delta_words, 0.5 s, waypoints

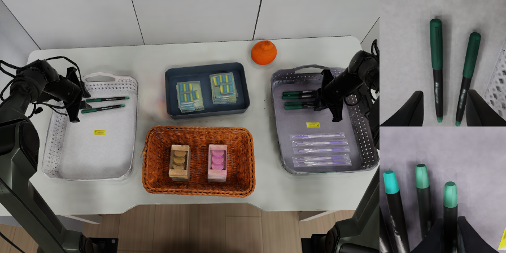R 360 840 425, -17 98 1, 3 2 -100, 9. L -367 787 434, 14 97 19, -13 -18 98, 32. Camera 864, -5 92 40, 100 6 0

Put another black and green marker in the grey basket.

R right 1 down 7 near 5 tipnear 1 close 7 L left 3 down 1 near 4 tipnear 1 open 1
